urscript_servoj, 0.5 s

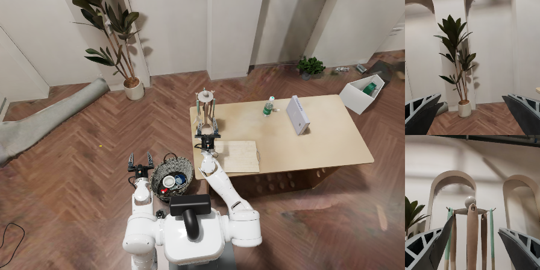R joints -71 -79 57 -86 3 -18 -37, 601 -92 341, 88 -4 48, -4 -100 -1, 59. L joints 109 -82 -99 -108 -4 -3 1, 491 317 179, 99 12 4, 12 -99 -11, 79. Camera -145 -42 1377, 53 -1 -85, -5 -100 -2
servoj([-1.2373, -1.3822, 0.9942, -1.4972, 0.0456, -0.3185, -0.6404]) # right
rq_move(65) # right
servoj([1.9033, -1.4295, -1.7355, -1.8826, -0.0743, -0.0606, 0.0114]) # left
rq_move(0) # left

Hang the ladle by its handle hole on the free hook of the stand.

servoj([-1.2562, -1.3690, 0.9947, -1.5333, 0.0422, -0.3082, -0.6455]) # right
rq_move(61) # right
